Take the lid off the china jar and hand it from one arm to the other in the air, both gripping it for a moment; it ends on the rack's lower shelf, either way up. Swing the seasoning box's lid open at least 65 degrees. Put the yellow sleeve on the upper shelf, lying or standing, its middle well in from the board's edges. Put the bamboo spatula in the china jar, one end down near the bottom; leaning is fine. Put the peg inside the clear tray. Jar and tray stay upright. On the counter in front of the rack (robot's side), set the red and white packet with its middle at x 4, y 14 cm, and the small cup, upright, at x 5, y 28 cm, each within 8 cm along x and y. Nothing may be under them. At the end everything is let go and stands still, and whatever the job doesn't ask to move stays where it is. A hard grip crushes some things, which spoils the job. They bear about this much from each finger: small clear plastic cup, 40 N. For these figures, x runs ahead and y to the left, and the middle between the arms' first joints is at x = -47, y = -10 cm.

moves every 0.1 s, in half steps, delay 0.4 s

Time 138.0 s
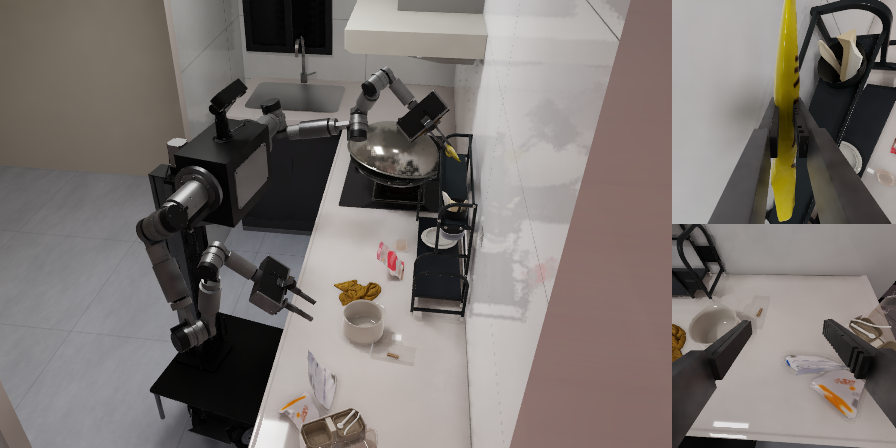C534 R485784554579561493492500400060e405803555 L593723675565569468425564484010e521722742

L518580526515502501491
L517574519511500500491
L510556511506500500491
L504538505
L503530503
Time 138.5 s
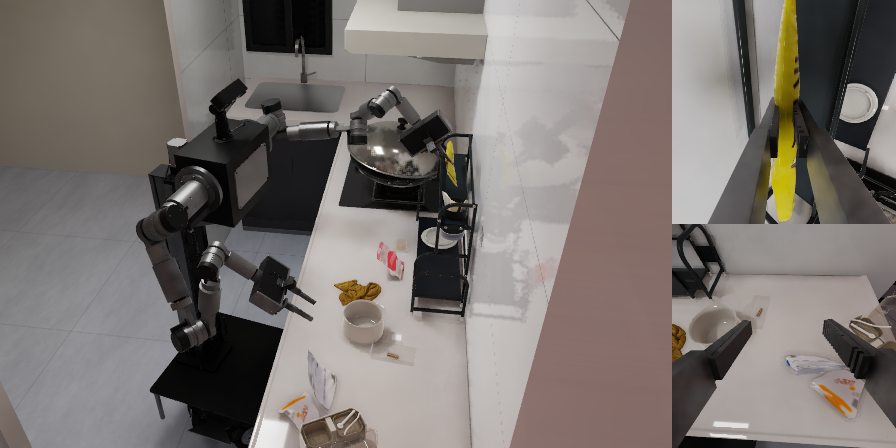C534 R485784554579561493492500400060e405803555 L597744688563577492423564510010e521726741

L501528502
L501514502501500502518
L501504502503500501518
L499500498500500500511
hold
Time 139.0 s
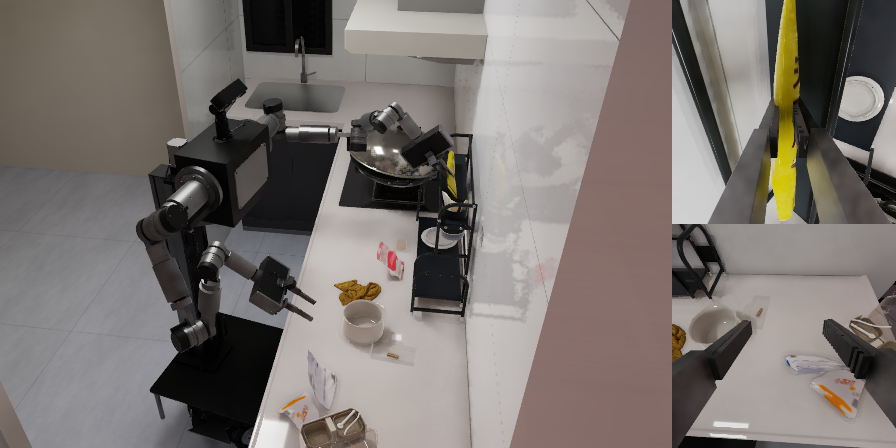C534 R485784554579561493492500400060e405803555 L599756690563577495424563512010e522734744

hold
hold
hold
hold
hold
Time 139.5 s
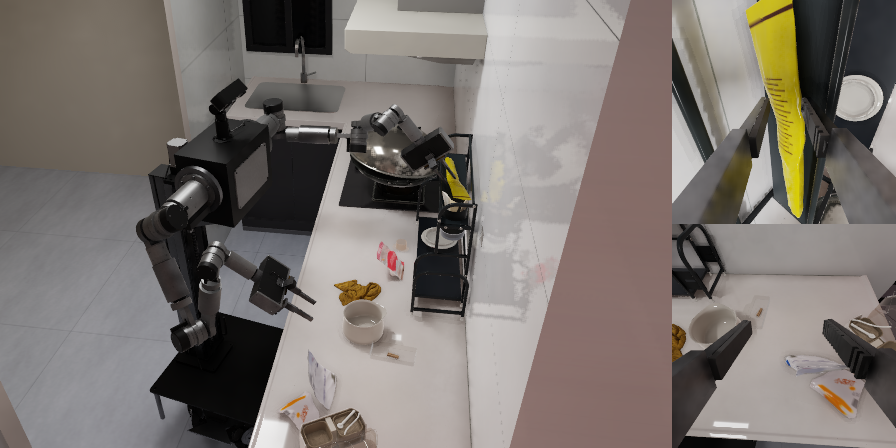C534 R485784554579561493492500400060e405803555 L599758690563578496423563513027e522735744

hold
L485482501
L471464502
L466450495490494501507
L464440489480486503507
L469436477463478505500
L477438466450470507500
L485450457448468508500
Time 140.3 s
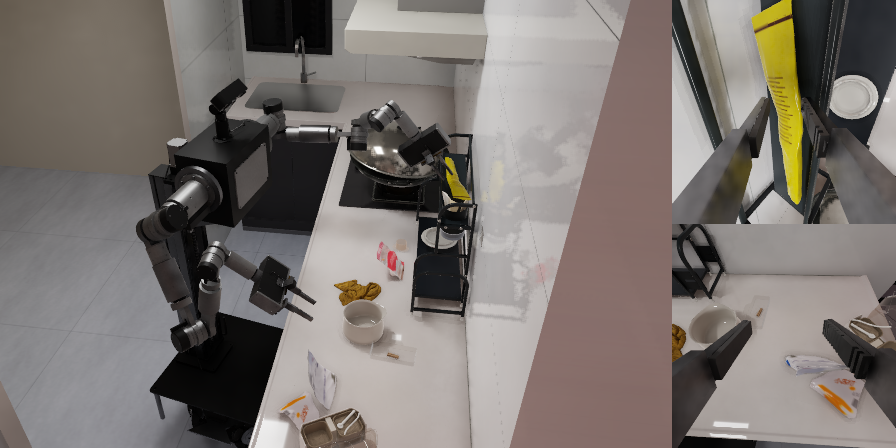C534 R485784554579561493492500400060e405803555 L596753690563578495423563511029e522733744

L489460445447468506500
L498480435448468508500
L504494428448470508500
L512510419450468507500
L516520409448468508500
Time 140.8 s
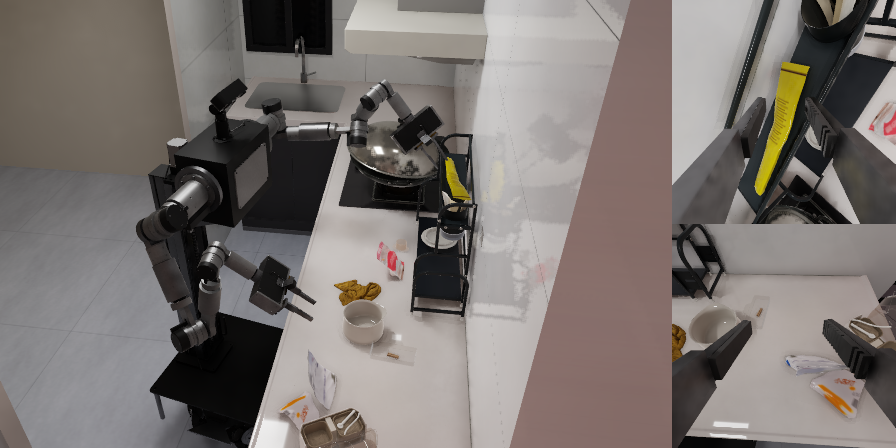C534 R485784554579561493492500400060e405803555 L589737682562576479423554466033e521729741

L518522413451472507500
L516526420456474507500
L511518441468480505500
L507512459480488503500
L503508480490494501500
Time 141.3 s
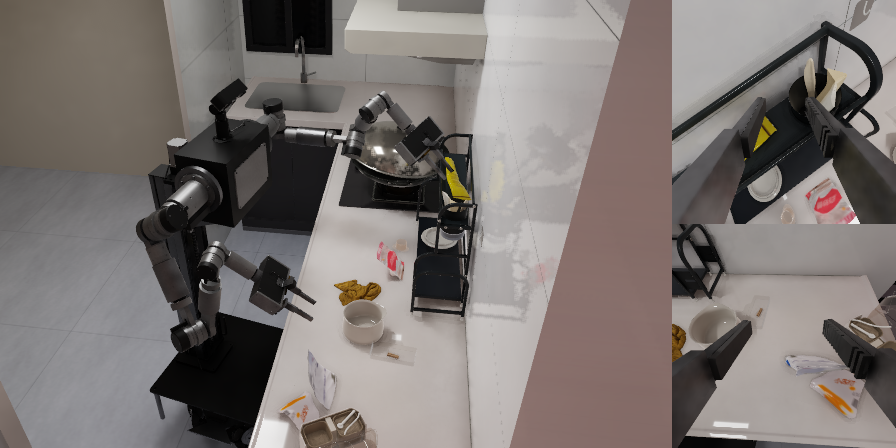C534 R485784554579561493492500400060e405803555 L591737663565567464436524427033e519735734

L501502496
hold
hold
hold
L500500500500500500492
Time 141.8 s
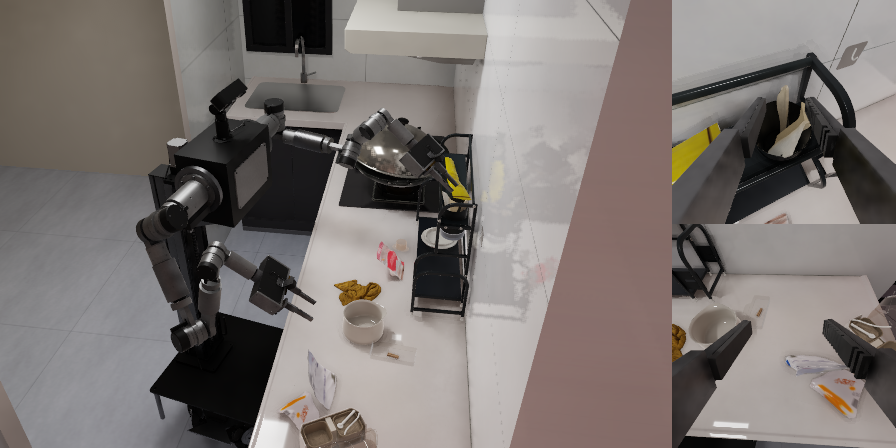C534 R485784554579561493492500400060e405803555 L594741649569559458448500414033e516742728

L500500500500500500492
L500500500500500500495
hold
hold
hold
L511512494
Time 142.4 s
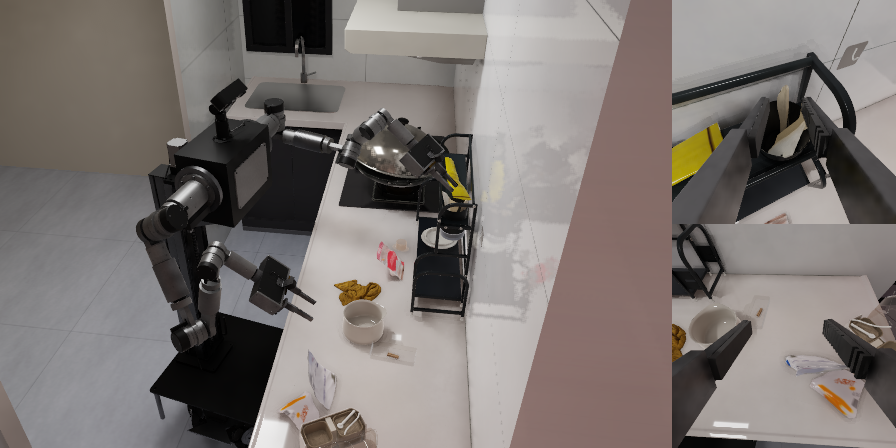C534 R485784554579561493492500400060e405803555 L594741649569559458449500414027e516742728

L521522488
L527528486
L528528484
L525524487
L521520488
L519518487
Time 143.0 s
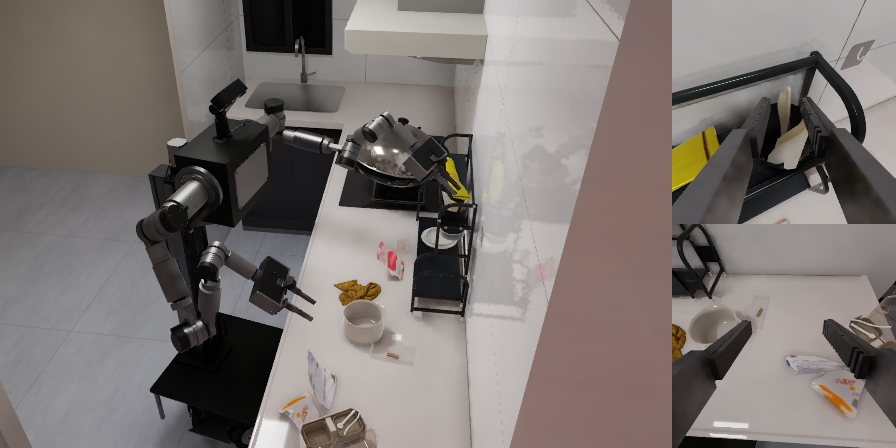C534 R485784554579561493492500400060e405803555 L597744647569559458449500414026e516742727

L517516488
L516514490
L516512490
L508506493500502500474
L499500498500502500474
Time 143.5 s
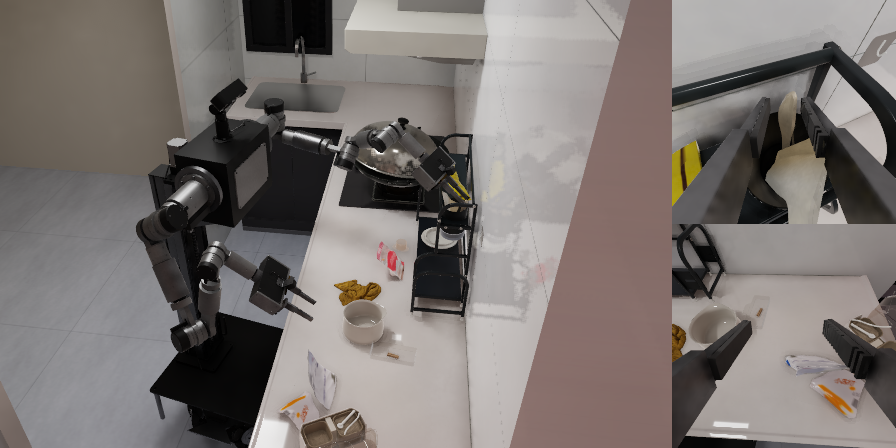C534 R485784554579561493492500400060e405803555 L604751644569559459449500414026e515742724

L500500500500500500485
L501502502500498500487
L500498500500500500487
L500500500500500500487
L486496503498500488490
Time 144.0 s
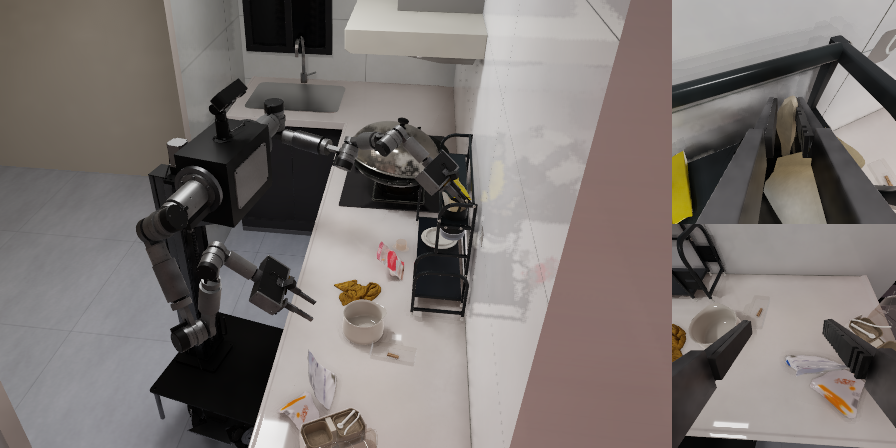C534 R485784554579561493492500400060e405803555 L606753642569559458448500414014e514742723

L473492508493502475490
L477472506494502479490
L488456508498500488490
L491428503499500490490
L494412502497500492490
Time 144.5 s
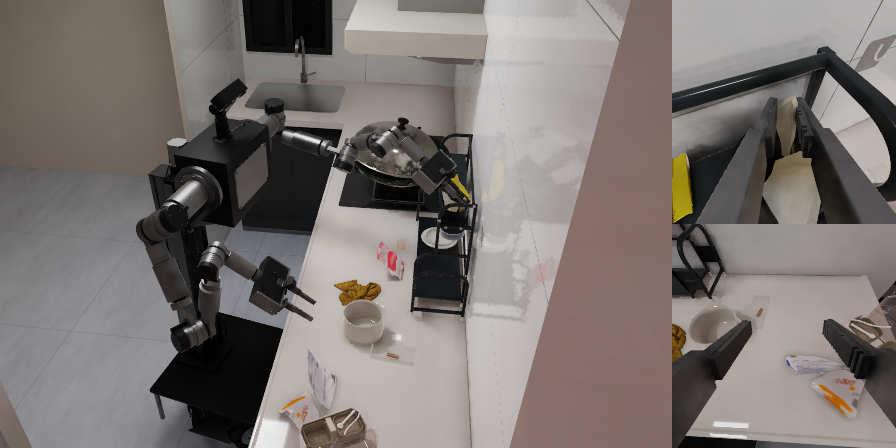C534 R485784554579561493492500400060e405803555 L604751642573553456448502415014e514745725

L494404502498500494490
L492404503498500494490
L492412501497500492490
L494420500498500494490
L496440499
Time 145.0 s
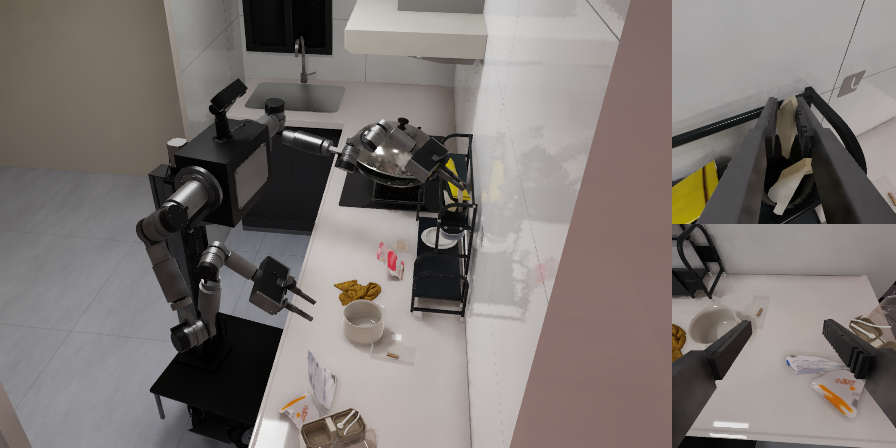C534 R485784554579561493492500400060e405803555 L601735644578544455448505415014e516745728

L496458499499500496490
L498480501
L498494501
hold
hold
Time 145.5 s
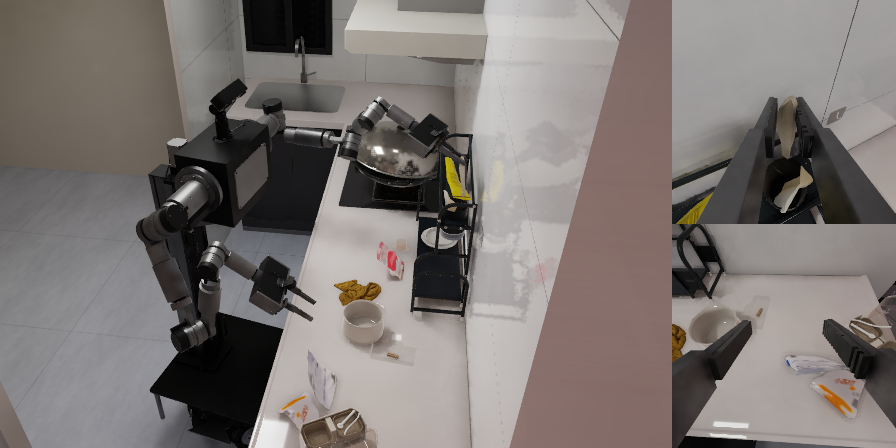C534 R485784554579561493492500400060e405803555 L600715644580540454448506415014e516733726

hold
L478494497502502499507
L454490495504502499500
L420486490507504495500
L393480487509508495500
L379486484511510494500
L376492480511510494500
L380514466512512492500
